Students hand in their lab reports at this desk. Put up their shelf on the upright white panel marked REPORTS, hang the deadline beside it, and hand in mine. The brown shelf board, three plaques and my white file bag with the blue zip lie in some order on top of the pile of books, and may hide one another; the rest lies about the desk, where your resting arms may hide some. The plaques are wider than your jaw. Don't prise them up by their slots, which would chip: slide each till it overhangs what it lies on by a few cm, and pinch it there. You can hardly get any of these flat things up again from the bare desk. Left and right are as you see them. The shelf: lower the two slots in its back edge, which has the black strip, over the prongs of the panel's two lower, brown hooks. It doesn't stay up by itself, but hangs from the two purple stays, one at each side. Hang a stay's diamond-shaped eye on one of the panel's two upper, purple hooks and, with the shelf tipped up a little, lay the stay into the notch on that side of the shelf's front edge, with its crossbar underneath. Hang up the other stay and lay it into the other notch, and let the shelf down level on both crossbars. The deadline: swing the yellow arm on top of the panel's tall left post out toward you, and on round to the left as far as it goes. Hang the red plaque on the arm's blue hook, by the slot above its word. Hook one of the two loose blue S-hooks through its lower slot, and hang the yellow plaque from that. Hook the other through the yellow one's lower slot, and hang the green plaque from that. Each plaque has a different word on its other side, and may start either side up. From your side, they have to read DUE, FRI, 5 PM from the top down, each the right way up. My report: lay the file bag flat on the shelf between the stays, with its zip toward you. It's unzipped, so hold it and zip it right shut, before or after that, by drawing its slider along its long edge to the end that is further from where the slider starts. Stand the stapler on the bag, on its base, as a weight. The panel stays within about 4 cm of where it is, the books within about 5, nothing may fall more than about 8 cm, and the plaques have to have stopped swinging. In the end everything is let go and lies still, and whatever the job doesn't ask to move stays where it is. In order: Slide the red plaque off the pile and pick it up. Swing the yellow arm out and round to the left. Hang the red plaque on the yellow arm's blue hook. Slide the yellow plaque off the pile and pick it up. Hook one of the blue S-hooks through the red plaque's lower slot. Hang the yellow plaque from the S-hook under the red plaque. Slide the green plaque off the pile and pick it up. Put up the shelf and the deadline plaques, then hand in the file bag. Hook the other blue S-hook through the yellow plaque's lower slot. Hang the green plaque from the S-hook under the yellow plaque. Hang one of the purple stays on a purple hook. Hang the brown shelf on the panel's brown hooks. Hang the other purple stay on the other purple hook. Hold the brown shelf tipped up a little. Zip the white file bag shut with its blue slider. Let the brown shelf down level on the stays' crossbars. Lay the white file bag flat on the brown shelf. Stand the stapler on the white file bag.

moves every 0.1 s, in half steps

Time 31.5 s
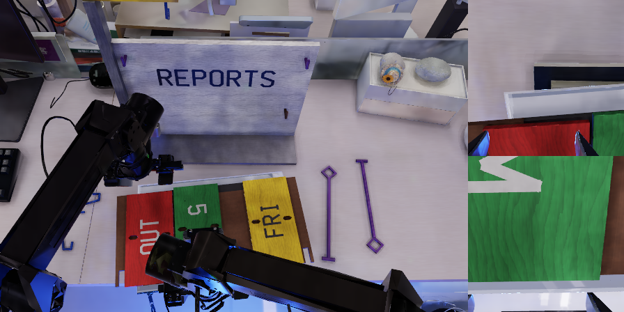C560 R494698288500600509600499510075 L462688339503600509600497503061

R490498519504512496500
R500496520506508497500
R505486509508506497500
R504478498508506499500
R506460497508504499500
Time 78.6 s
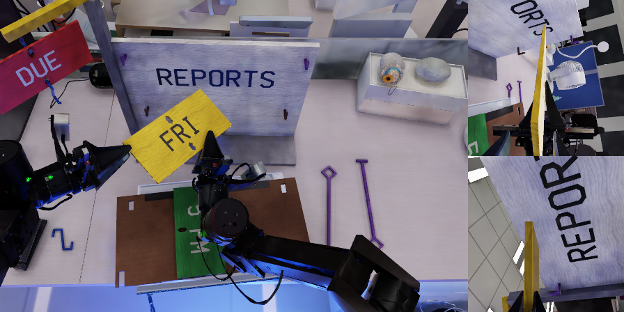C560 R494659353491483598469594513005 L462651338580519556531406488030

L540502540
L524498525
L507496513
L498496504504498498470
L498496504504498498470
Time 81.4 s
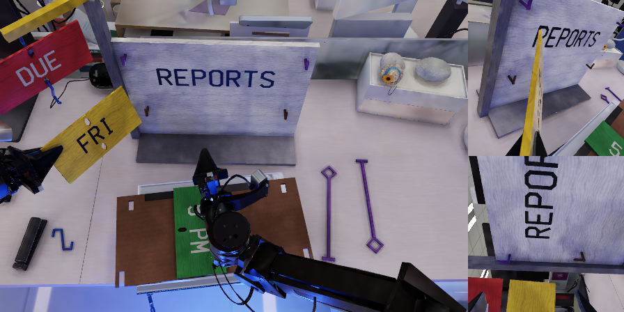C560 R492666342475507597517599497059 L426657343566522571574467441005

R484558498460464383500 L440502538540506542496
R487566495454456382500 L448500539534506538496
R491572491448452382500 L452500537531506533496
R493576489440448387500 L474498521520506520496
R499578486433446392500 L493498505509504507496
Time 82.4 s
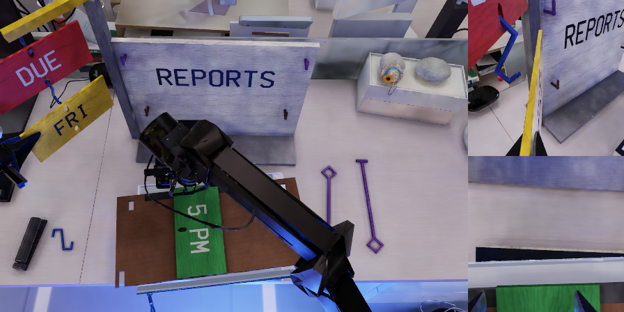C560 R484686342494594534600503509059 L415658351563521575576500436005

R518510486488492485500
R513502491497498494500
R509500495
R506500497
R504494498
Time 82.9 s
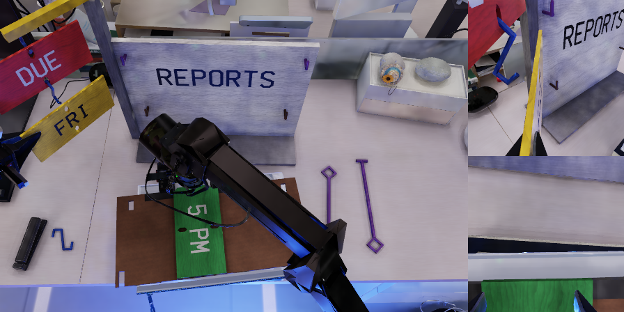C560 R486688341497595530599500511059 L415658351563521574576500435005

R506494499
R504496498
R504500498
hold
hold
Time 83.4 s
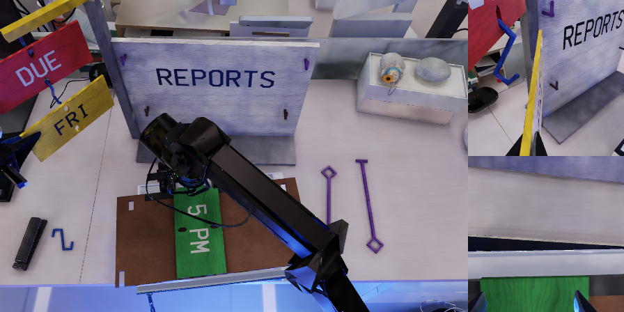C560 R486687341498595530599499511059 L415658351563521574576500435005

hold
hold
R499514514 L491498507500504500496
R497528528 L484496514500508500496
R497534528 L478500518498508498496
R498538522 L480506514496508498496
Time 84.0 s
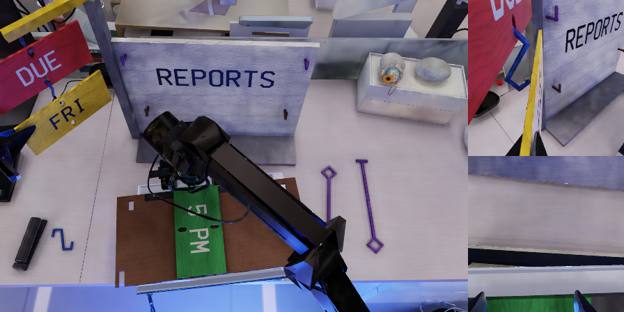C560 R486691344498595531599499510059 L412656354566520572574500432005

R497530510 L485506512498508500496
R496526504 L487506511498508500496
R498514502 L487510511
R496500504 L487514509
R496496502 L487516509498504500496
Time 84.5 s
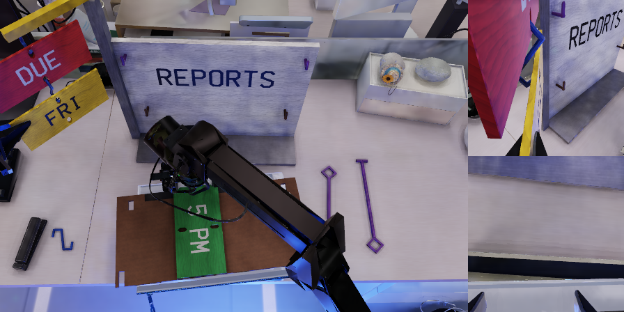C560 R486695345498595530599498511059 L409658357569521569571500429005

L489514511
R500500480 L493512505
R502500462 L498506500
R499498450498500502500
R499498450
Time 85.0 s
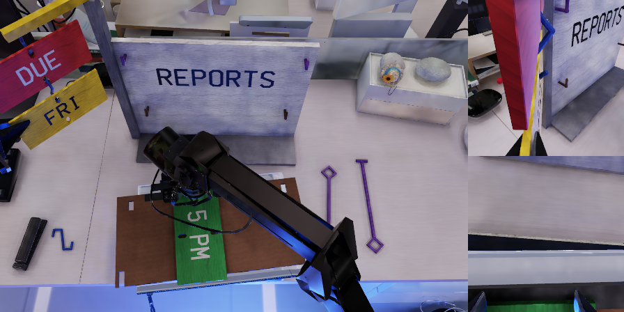C560 R487695338498595530599498512059 L408659358570521568570500429005

R503502450
R503502450
R499502468
R497502488
R498488502
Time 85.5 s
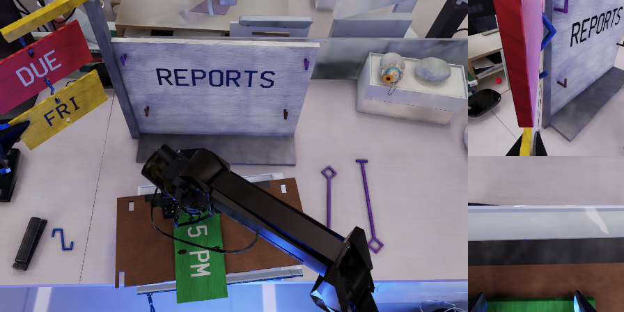C560 R488694331498595530599499512059 L408659358570521568570499428005

R500472504
R502466504
R504472500
R504490498
R502502498
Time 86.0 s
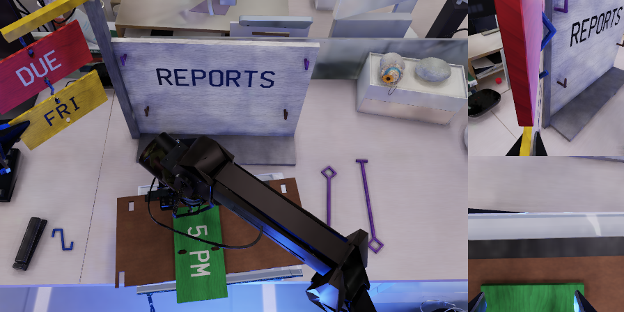C560 R487686331497595531599500511059 L408659358570521568570499428005

R502510498
R500508500
R500508500
R500508500
R500506500
hold
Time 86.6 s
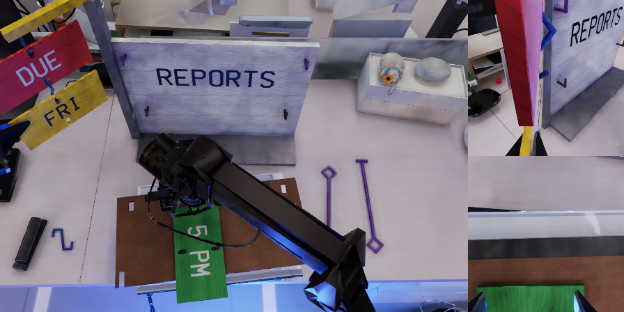C560 R488687331498596530599499511059 L408659358570521568570499428005

hold
hold
hold
R515492488506478503468 L500506500
R531484477513458505468 L500510500
R544462464525426513480 L500508500
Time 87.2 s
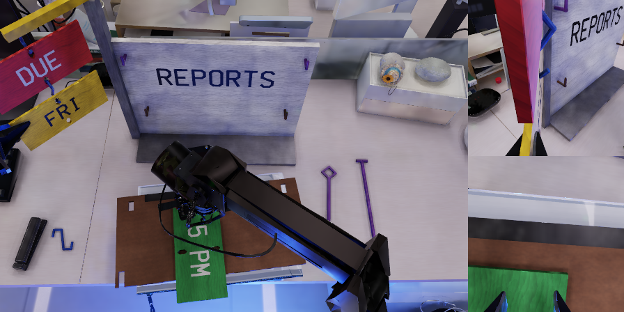C560 R493687327493595531596499527030 L408660358570521568570499428005

R548450461532406518500 L500506500
R554454447544390517500 L500502500502500500526
R554460441555384514500 L500502500502500500526
R545470434565382511500 L500502500500500500519
R538476430573386510500 L500504500
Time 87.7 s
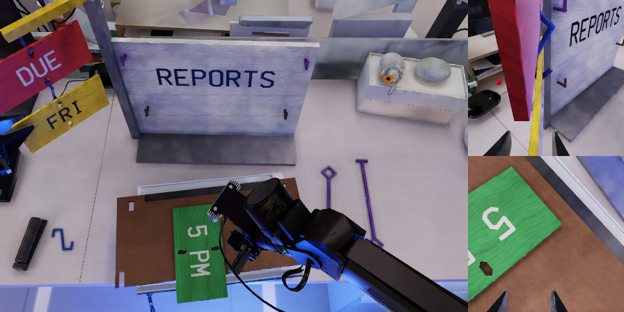C560 R509680312453579540547484587028 L408660358571520568569500428029

R530490425584392507500 L480498482500496498500
R524494422590398508500 L460492462502492496500
R507506430592410506500 L447486450504490496500
R493512435590420508500 L453482451506492499500
R476522443586434507500 L474498459503498508515
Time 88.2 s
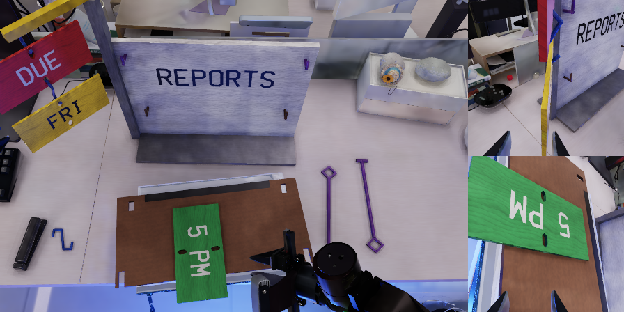C560 R515684295422551537488430570028 L398658350566518573574500433032

R467524450584442509500 L490512465500500516515
R460526458579452510500 L510536465498504536508
R458524461575456512500 L516556465496506552500
R463514470563466513500 L525582454494514578500
R470506477553474512500 L532600445490522593500
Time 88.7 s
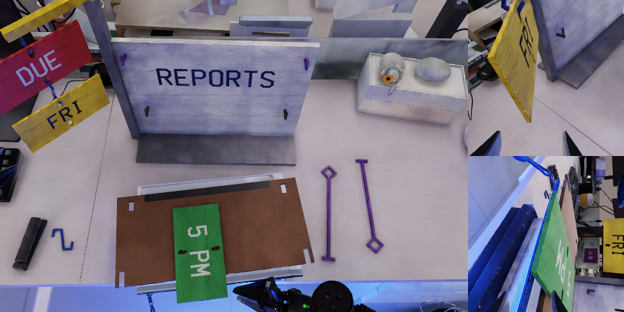C560 R507694285409530529474405519028 L401670341559543568565524428043

R479492488533484510500 L535614437487540605500
R490486495517492508500 L531616437484552609500
R494484499507496507500 L527612436479566606500
R496492498504498504500 L525606436475572602500
R498494498 L520598440472580592500
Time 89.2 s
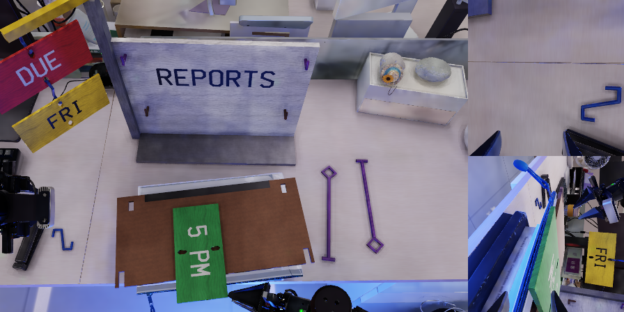C560 R506694284407525527476403509028 L410694327531588537494540409043

R498492498 L518592442469582587500
R498496500 L513578449472576573500
L509570455473568564500
L501550470479550548500
L498536478484538539500
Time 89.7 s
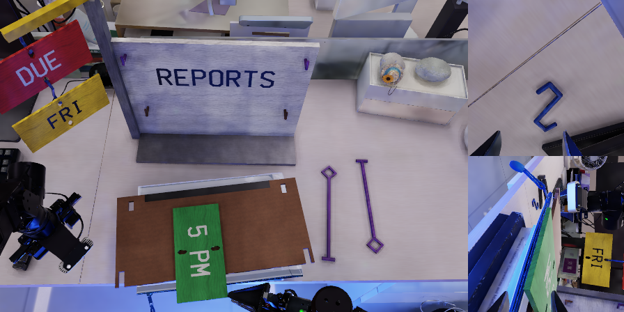C560 R505693284407524527477403508028 L415710317498599511435507424043

L495518487492520521500
L493508491495508512500
L492504495495502506500
L495504493495500506500
L495502493
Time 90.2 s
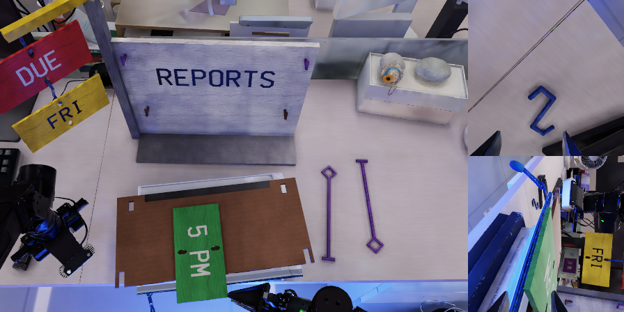C560 R505693284407524527478403508028 L415711317492599510430502428043

L495500493
L497502494
hold
hold
hold
R483502504 L498532502
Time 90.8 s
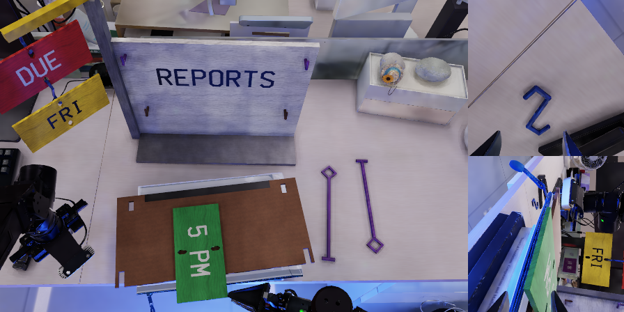C560 R505694284407524527477403508028 L414712316491599508430500428043

R465506508 L497562506
R457502511 L497562508
R454492513503500506500 L497544512
R471490509501500506500 L497530512
R487488505 L495530508
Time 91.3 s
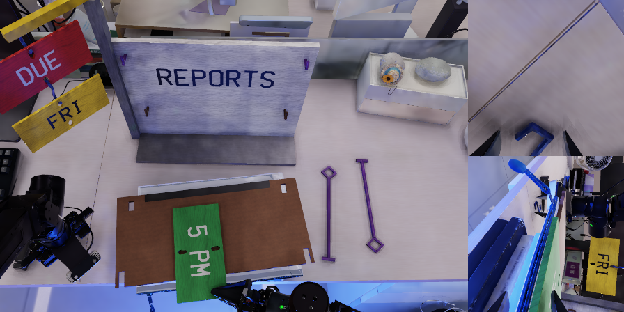C560 R498696286407525527476403507028 L414723316491599507430499428043

R496490502500500504471 L497516506
R498494500500500502471 L497508506
R498494500500500502485 L498510502
R502514498494500495494 L498510502
R502516498495500493494 L498508502
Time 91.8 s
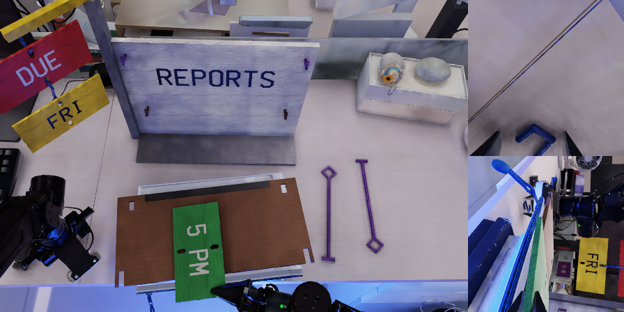C560 R497692287406521527480402505006 L414724317491599508430500428043

R502516498495500493495 L498508502
R502516498494500495495 L498510502500498500475
R504514498496500496495 L498510502500498500475
R504512498 L498510498500500500485
R502514498 L498508496498500500491
